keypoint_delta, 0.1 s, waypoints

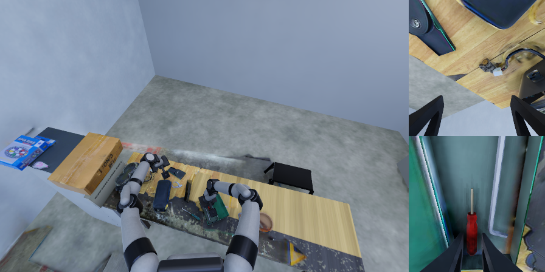R 4 1165 466, 1 100 -1, -94 0 -35, 19. L -315 1024 672, -18 94 29, -84 0 -55, 69. Camera 1184, -1 73 68, 100 2 0

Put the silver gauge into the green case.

R499480502505500500497500497 L501500501496499496502500502
